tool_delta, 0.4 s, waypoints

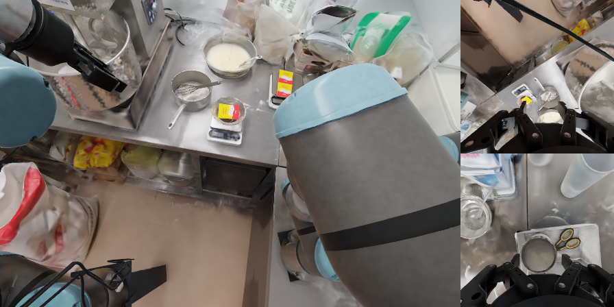R 566 615 212, 0 100 1, -16 1 -99, 87. L -219 369 342, 31 90 31, -71 0 70, 68. Camera 740, 9 90 42, 100 -10 0

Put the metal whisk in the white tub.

R388447464500500499501 L500500500
